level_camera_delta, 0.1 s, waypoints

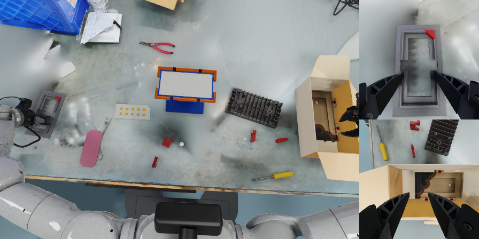R 605 855 249, -16 99 2, 7 -1 100, 43. L -608 1022 340, 6 94 33, 98 0 -19, 80. Camera 1038, 0 95 31, 100 0 0

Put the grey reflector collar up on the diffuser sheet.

R500500500499500499501 L500485500501500500460
